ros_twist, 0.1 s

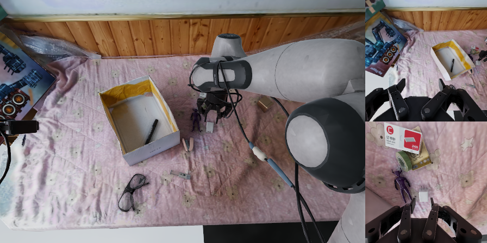R 543 -145 58, -30 6 -95, -19 -98 0, 44. L 347 365 385, 49 0 -87, 0 -100 0, 89. Camera 110 -26 845, 48 0 -88, 0 -100 0

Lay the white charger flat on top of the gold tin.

right_twist: {linear: {x: 0.000, y: -0.004, z: -0.056}, angular: {x: -0.03, y: -0.02, z: 0.03}}
right_gripper: {position: 0.043}
left_twist: {linear: {x: 0.000, y: 0.000, z: 0.000}, angular: {x: 0.00, y: 0.00, z: 0.00}}
left_gripper: {position: 0.089}
